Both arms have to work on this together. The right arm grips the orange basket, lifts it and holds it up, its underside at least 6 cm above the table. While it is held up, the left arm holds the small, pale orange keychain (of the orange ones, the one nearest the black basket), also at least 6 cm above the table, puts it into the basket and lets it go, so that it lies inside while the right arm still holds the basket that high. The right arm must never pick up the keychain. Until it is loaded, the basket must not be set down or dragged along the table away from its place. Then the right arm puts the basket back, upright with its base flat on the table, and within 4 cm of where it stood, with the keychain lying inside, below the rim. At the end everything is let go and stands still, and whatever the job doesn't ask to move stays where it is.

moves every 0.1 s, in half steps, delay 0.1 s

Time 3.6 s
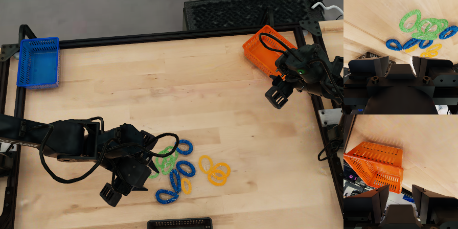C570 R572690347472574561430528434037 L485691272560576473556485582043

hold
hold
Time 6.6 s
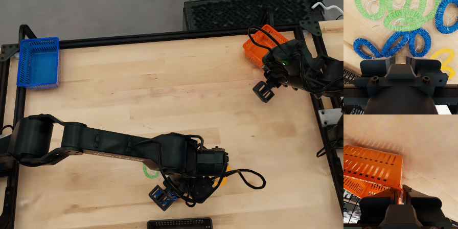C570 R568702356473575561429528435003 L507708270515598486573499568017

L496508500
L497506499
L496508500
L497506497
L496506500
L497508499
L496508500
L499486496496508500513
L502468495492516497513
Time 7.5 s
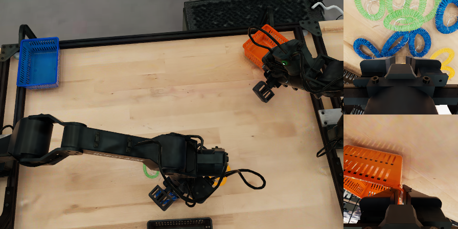C570 R568702356473575561429528435003 L507708270514598485573500568019

L510458487483536489525
L523456482474550482517
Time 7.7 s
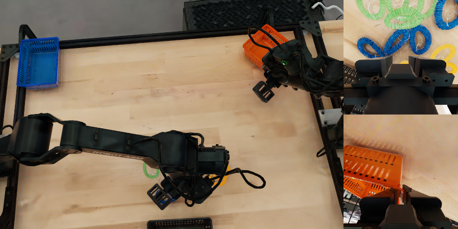C570 R568702356473575561429528435003 L507705269514597480578501562031

L524476480471554481510
L521496481474548484500
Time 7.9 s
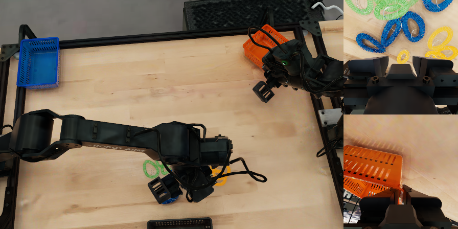C570 R568702356473575561429528435003 L509701267516593468588501547044

L516512485480538487500
L512516487483532489500
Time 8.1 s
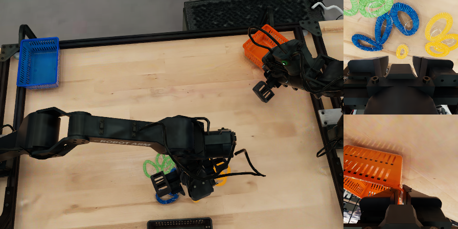C570 R568702356473575561429528435003 L511701265515589458594500533044

L508522493490518495500
L505526496497506499500
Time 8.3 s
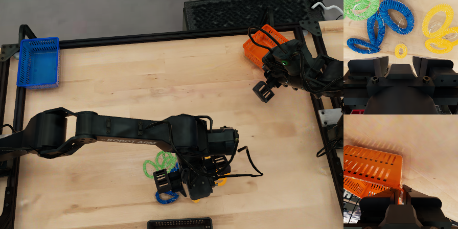C570 R568702356473575561429528435003 L511702264513586451597499524044

L504522499
L501518497
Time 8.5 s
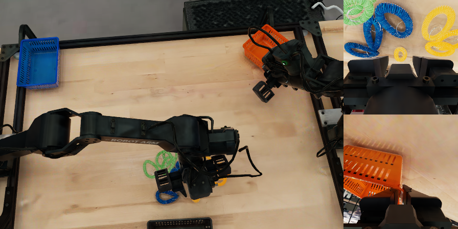C570 R568702356473575561429528435003 L512705264513586451597499523044

L497512499500500500471
L496512500500500500471
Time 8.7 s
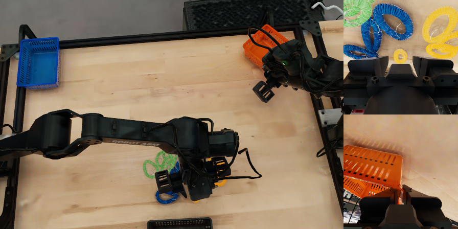C570 R568702356473575561429528435003 L512706264512586451597499523040

L497508499500500500481
L498504501500500500492
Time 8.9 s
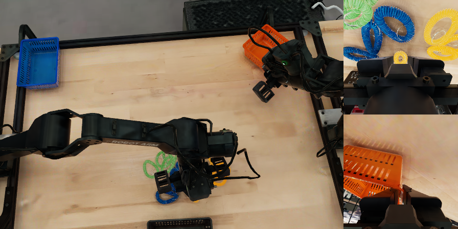C570 R568702356473575561429528435003 L511707264513586451597498523024

L498504501498500501493
L498504501498500501493
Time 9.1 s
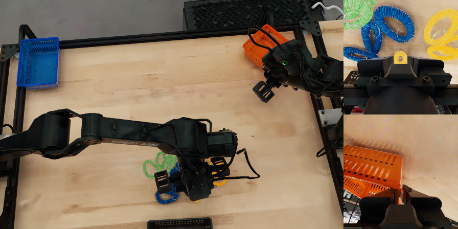C570 R568702356473575561429528435003 L511707264513586451597498523023

L498504501
hold
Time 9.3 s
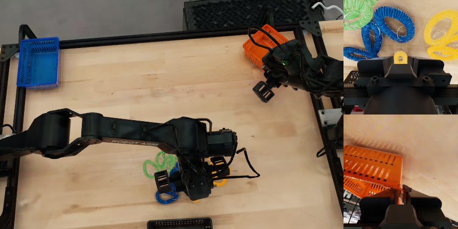C570 R568702356473575561429528435003 L511707264513586450597498523023

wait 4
R497480499 L500486504501498502490
R497462497 L501472508501494502490
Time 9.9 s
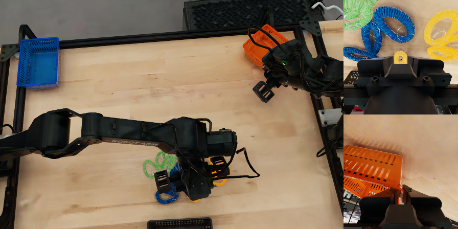C570 R568701356473575561429527435003 L511707264513586450597498523023

R477432481501484502498 L503440525503482501490
R462412463501468502498 L504418537503472501504
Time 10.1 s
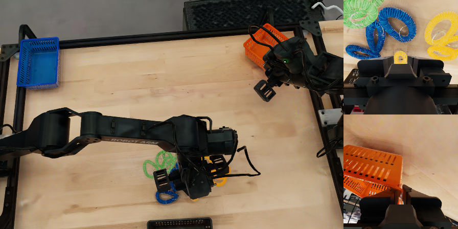C570 R568697355472575560430527434003 L511704265513586451597501526023

R438420436501456502498 L503402557505458502500
R424434420503452501498 L498402565506448504490
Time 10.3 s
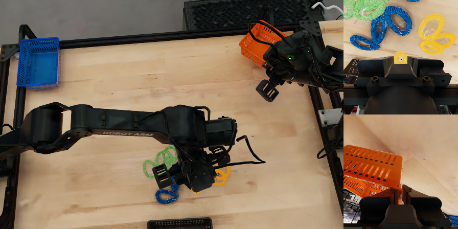C570 R563689351465575555440527425003 L512696270517587454593501537023

R413454410501456502498 L496406577505442502490
R412464408501462502498 L493414580503438503504
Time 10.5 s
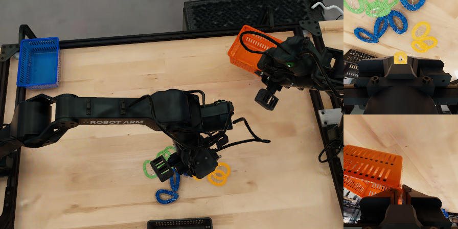C570 R554683343455575549453527416003 L512687277524589460584501554023

R411478404501468502498 L492424583503438501500
R411484406501472502498 L487430582503436501500
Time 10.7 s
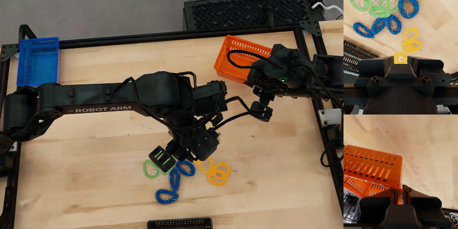C570 R545681334449575543464527410003 L512679286531590468571501571023

R411490404500476500498 L484442586500436500500
R409492405500478500498 L481450589500438500500
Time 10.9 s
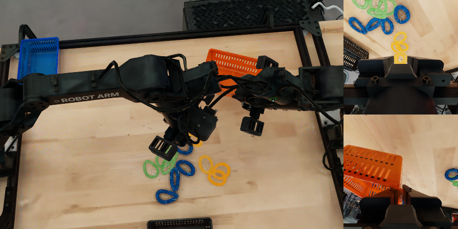C570 R536680324446575538473527407003 L511672295536590476554500584023

R416496413501480502498 L483462582500446500500
R424498422501482502498 L484472573502452499500
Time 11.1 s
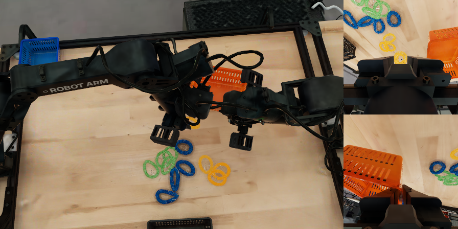C570 R527679315443575533481527406003 L509668304540590485534500594023

R446498446501488502498 L488482552501466497500
R464498463501494502498 L492490535501478497500
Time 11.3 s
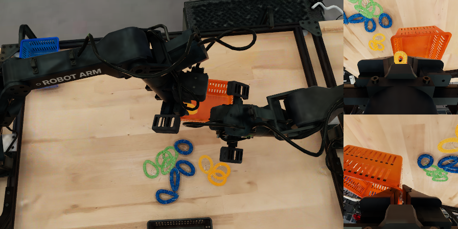C570 R520680308441575530486527405003 L507666312542591492519500598023

R481498484 L498496516499490498500
R491496495 L500494504
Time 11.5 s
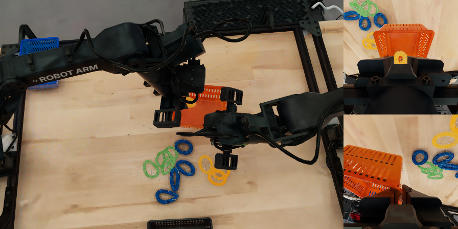C570 R517680305440575529488528405003 L507666315542590495513499599023

L501494502
L501494502
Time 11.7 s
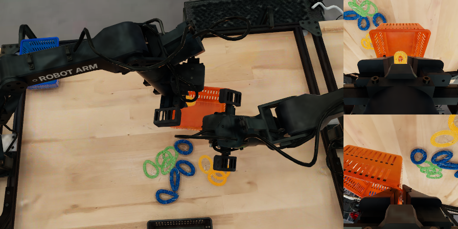C570 R517680304440575529488528405003 L507666315542590495513499599023

L500494500
L500494500
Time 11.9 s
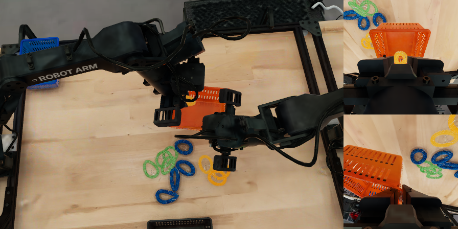C570 R517680305440575529488528405003 L507666315543590495513499599023

hold
hold
hold
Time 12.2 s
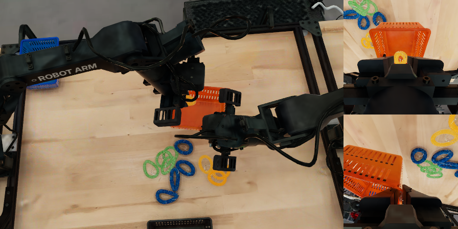C570 R517680305440574529488528405003 L507665315543590495513499599023

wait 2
L504526500
L510550498
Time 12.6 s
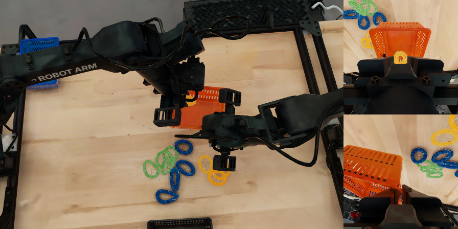C570 R517680305440574529488528405003 L507666315543590495513499599023

L513564499
L513564499
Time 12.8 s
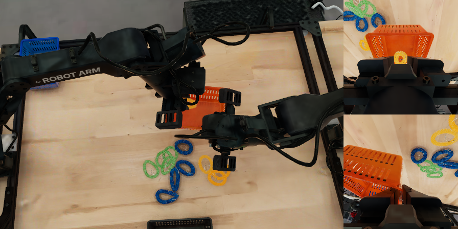C570 R517680305440574529488528405003 L508671315543590495513499599023

L509548501
L506534500
